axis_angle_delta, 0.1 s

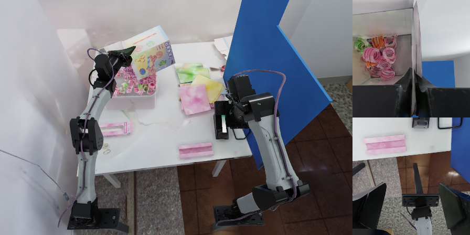R 273 -254 303, 44 -2 -90, 1 -100 3, 87. L 696 153 328, 90 -41 13, -5 20 98, 3. Camera -113 -37 976, 54 -1 -84, -2 -100 0

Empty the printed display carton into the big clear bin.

right position: 0.0 0.0 0.0
left position: 0.8 2.2 1.9; rotation: -0.83 -0.32 0.45 13.2; gripper: 0.0
